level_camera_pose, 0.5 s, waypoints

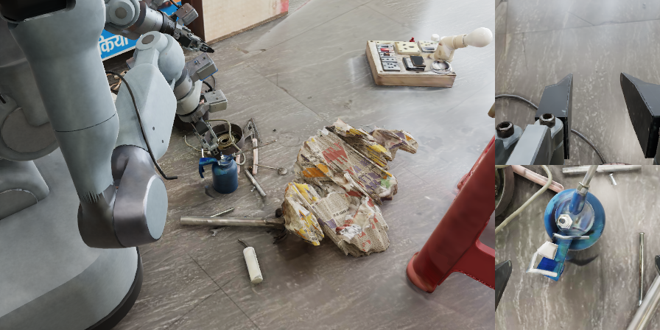R -91 848 884, 28 95 15, 45 1 -89, 90. L -113 795 1223, 65 64 41, 54 0 -84, 31. Camera 1008, 0 72 70, 100 1 0
R477712471528595515545501411090 L472699556565564541554500416031

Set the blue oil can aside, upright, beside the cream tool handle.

R481728475527595513541500409090 L472699555565564541554500416030
